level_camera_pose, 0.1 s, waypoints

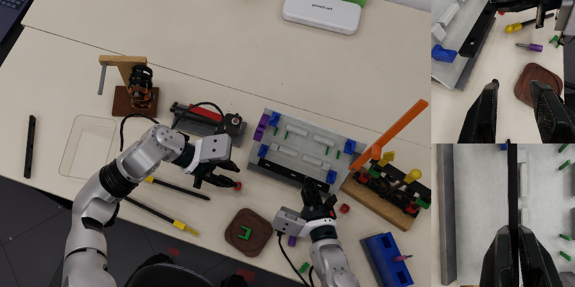R 190 822 223, -14 29 95, 14 -94 31, 8. L 36 791 229, 81 56 -20, -12 -19 -98, 29. Camera 922, 0 93 36, 100 0 0
R547706306486529595514406531008 L509698307581556480488481402029

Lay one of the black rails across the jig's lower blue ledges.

R548706307486529595514406531000 L509698307580556479489480403029
